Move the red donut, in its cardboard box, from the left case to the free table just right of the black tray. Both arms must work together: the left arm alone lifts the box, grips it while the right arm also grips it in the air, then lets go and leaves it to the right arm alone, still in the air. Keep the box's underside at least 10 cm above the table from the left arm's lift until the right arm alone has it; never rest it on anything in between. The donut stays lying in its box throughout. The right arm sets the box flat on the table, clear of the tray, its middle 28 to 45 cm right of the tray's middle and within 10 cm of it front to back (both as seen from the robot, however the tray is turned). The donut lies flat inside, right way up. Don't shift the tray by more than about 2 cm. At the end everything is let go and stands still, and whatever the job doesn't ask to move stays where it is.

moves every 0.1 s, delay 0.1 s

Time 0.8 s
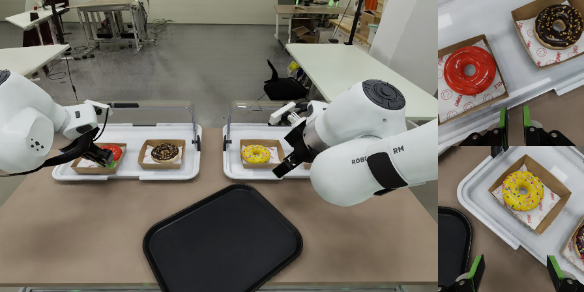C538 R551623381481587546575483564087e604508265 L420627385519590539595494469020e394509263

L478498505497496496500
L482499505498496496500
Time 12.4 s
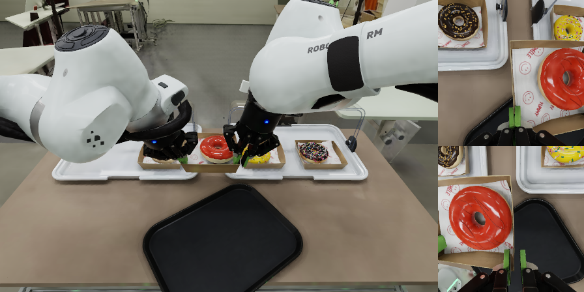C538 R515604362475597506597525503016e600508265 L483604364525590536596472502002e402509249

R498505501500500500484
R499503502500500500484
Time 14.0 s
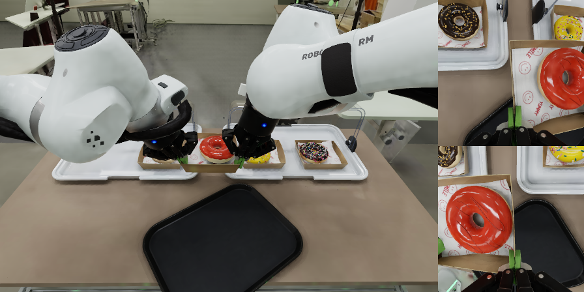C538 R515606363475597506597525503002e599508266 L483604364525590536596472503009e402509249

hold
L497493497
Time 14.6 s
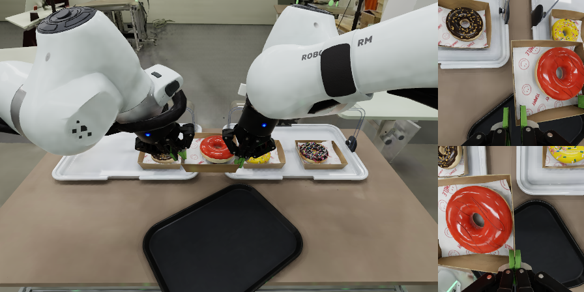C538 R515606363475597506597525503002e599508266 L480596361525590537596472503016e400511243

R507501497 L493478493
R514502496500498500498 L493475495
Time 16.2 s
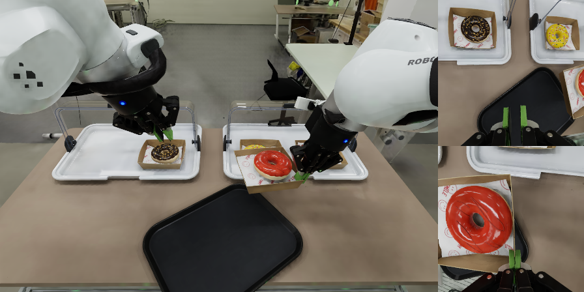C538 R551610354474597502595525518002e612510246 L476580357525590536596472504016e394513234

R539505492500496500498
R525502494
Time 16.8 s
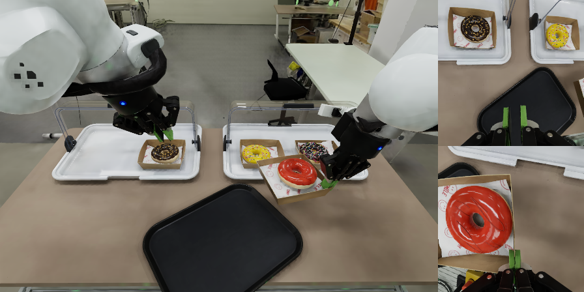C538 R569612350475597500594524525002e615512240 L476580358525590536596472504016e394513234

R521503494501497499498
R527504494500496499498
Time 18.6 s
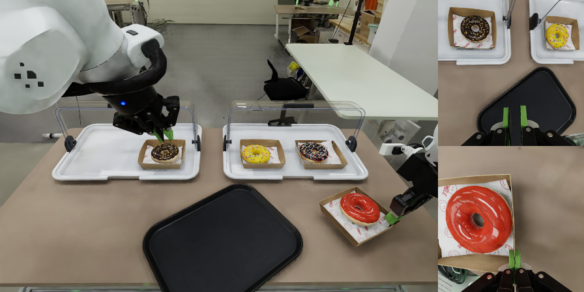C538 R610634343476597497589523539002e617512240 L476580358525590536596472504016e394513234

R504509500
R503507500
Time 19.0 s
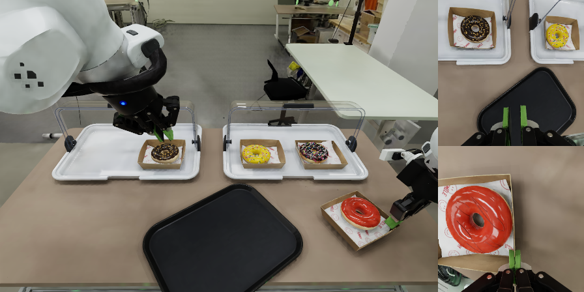C538 R612638343476597497589523540002e617511243 L476580358525590536596472504016e394513234

R502509501
R501507501
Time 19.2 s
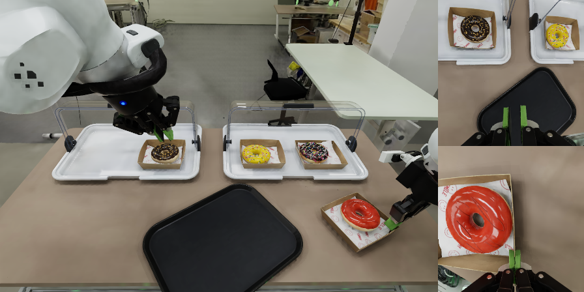C538 R612639343477597497589523540002e617511245 L476580358525590536596472504016e394513234

R501504501
R500502501
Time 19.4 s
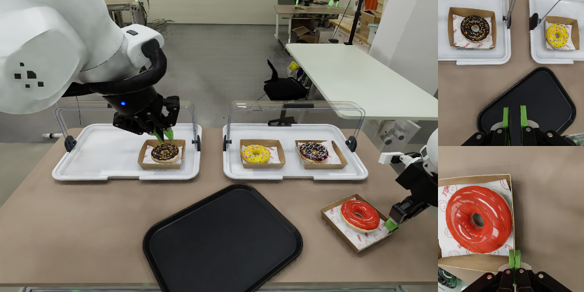C538 R613640343477597497589523540002e617511245 L476580358525590536596472504016e394513234

hold
hold
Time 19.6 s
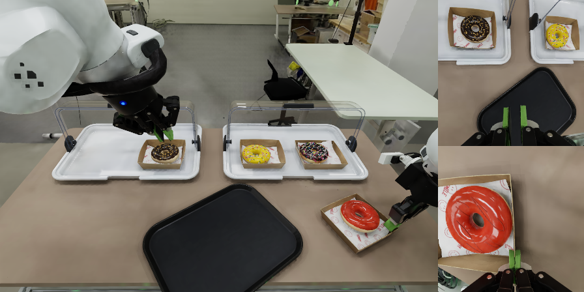C538 R613640343476597497589523540002e617511246 L476580358525590536596472504016e394513234

R500501500500499500514
R500500500500499500514
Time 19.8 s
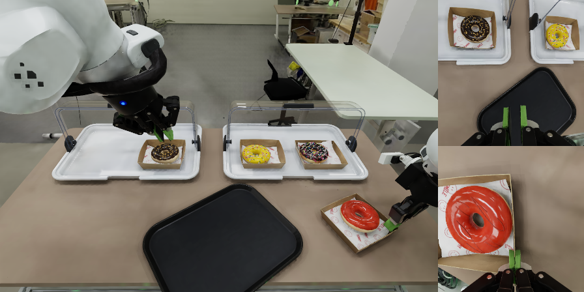C538 R613640343476597497589523540002e617511246 L476580358525590536596472504016e394513234

R500500500500500500513
hold
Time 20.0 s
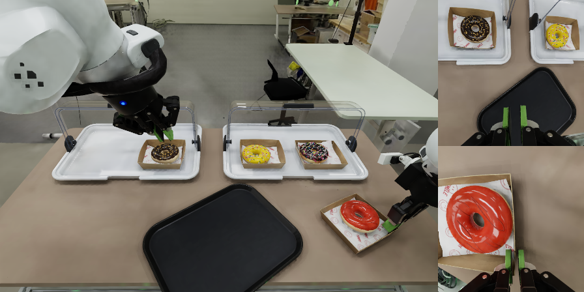C538 R613641343476597497589523540014e617511246 L476580358525590536596472504016e394513234

R503489501
R505480501
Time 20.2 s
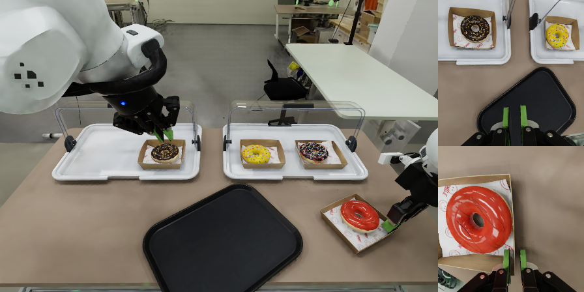C538 R613640343476597497589523540016e617511245 L476580358525590536596472504016e394513234

R510463500
R512455498
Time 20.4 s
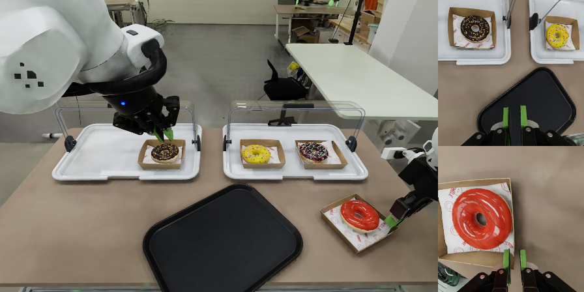C538 R614635344476597497589523540016e617512242 L476580358525590536596472504016e394513234

R511460498
R508471498
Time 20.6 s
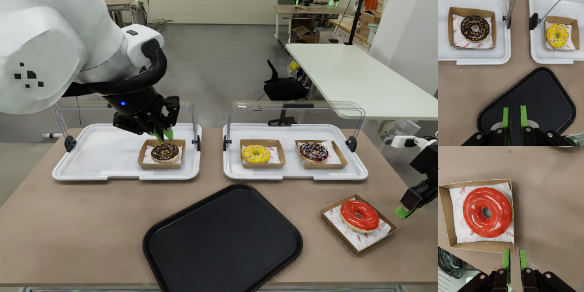C538 R616626344476597497589523540016e617513237 L476580358525590536596472504016e394513234

R504489499
R502496499
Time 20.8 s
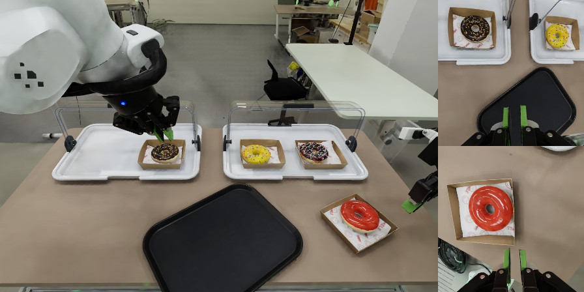C538 R617621344476597497589523540016e617514235 L476580358525590536596472504016e394513234

R501500498
R501500498
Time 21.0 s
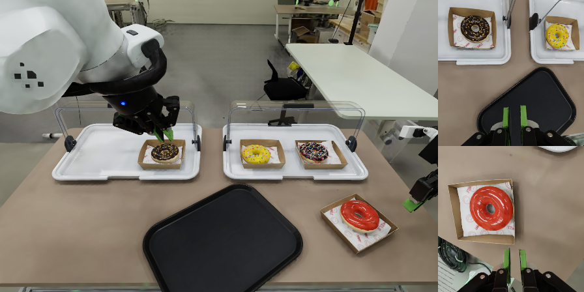C538 R617621344476597497589523540016e617514235 L476580358525590536596472504016e394513234

R501499499
hold
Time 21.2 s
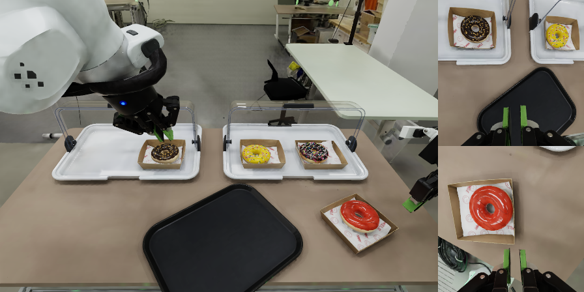C538 R617621344476597497589523540016e617514235 L476580358525590536596472504016e394513234

hold
hold
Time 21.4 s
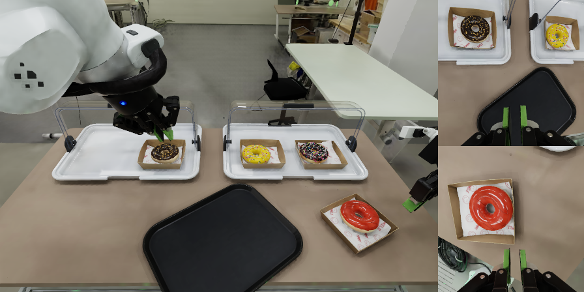C538 R617621344476597497589523540016e617514235 L476580358525590536596472504016e394513234

hold
hold
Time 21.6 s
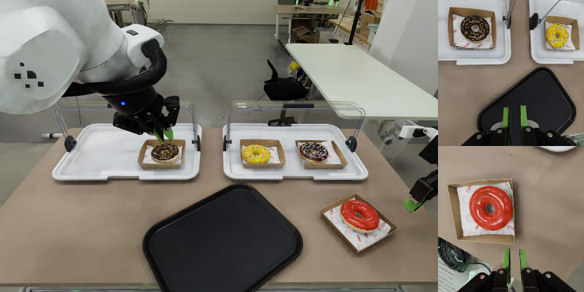C538 R617621344476597497589523540016e617514234 L476580358525590536596472504016e394513234

hold
hold
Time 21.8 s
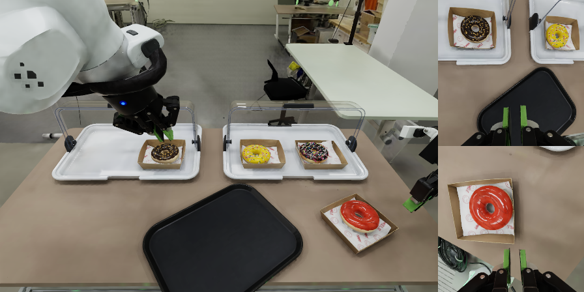C538 R617621344476597497589523540016e617514234 L476580358525590536596472504016e394513234

hold
hold
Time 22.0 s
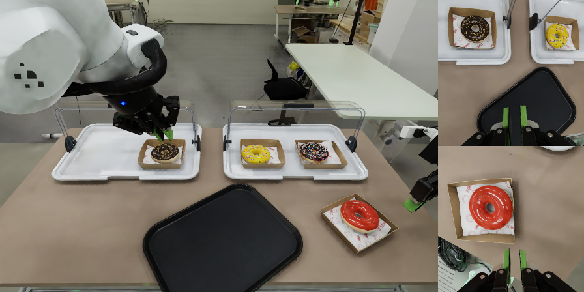C538 R617621344476597497589523540016e617514234 L476580358525590536596472504016e394513234

done
